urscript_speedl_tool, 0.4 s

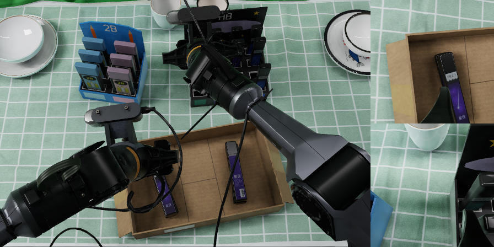R 17 724 480, -6 75 66, 99 -1 10, 32. L -77 677 227, 16 91 38, 98 -19 6, 63. Camera 851, -1 92 39, 100 1 0

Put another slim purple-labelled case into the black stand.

speedl(in_tool([0.034, 0.047, -0.117, 0.01, -0.04, 0.02]), a=5) # right
rq_move(173) # right
speedl(in_tool([0.004, 0.050, -0.002, -0.06, -0.05, -0.04]), a=5) # left
rq_move(92) # left
